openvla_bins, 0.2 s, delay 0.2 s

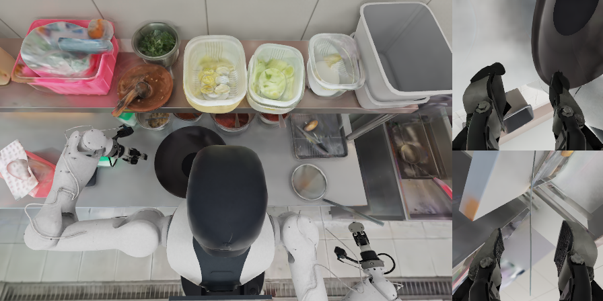R 587 345 936, -2 -73 68, -53 -57 -62, 59. L -403 36 973, 44 28 85, 90 -14 -42, 45. Camera 1114, 1 -32 -95

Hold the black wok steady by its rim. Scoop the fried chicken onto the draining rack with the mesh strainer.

125 131 127 127 128 128 127 128 128 128 128 128 128 97
